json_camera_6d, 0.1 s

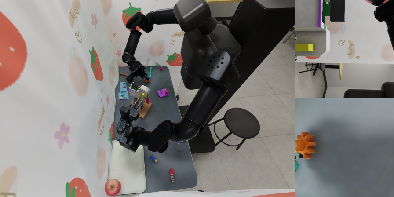R -6 -180 1214, 43 27 86, -53 -70 48, 23. L -50 19 874, 46 -74 49, 89 39 -26, 20. Camera 956, 0 -56 -83
{"right": {"position": [-0.006, -0.180, 1.214], "rotation": [-0.736, 0.658, 0.156, -0.525, -0.702, 0.481], "gripper": 0.023}, "left": {"position": [-0.050, 0.019, 0.874], "rotation": [-0.003, -0.555, -0.832, 0.885, 0.385, -0.261], "gripper": 0.020}}

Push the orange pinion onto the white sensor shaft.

{"right": {"position": [-0.002, -0.177, 1.220], "rotation": [-0.737, 0.658, 0.152, -0.527, -0.700, 0.482], "gripper": 0.022}, "left": {"position": [-0.050, 0.019, 0.874], "rotation": [-0.004, -0.555, -0.832, 0.885, 0.385, -0.261], "gripper": 0.019}}
